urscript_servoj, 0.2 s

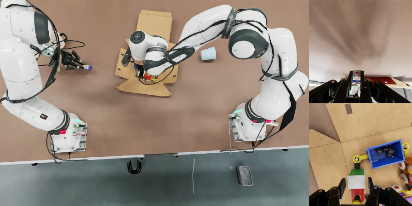R joints 40 39 27 -101 -23 134 12, 286 70 63, 0 0 -100, 92 -39 0, 52. L joints -32 31 44 -137 -65 101 -11, 369 451 50, -21 -76 -61, 96 -27 0, 19. Camera -255 16 1139, 31 0 -95, -6 -100 -1
servoj([0.6916, 0.6822, 0.4724, -1.7572, -0.4026, 2.3457, 0.2075]) # right
rq_move(106) # right
servoj([-0.5551, 0.5472, 0.7676, -2.3938, -1.1395, 1.7550, -0.1893]) # left
rq_move(201) # left

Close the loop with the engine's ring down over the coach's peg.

rq_move(117) # right
rq_move(204) # left
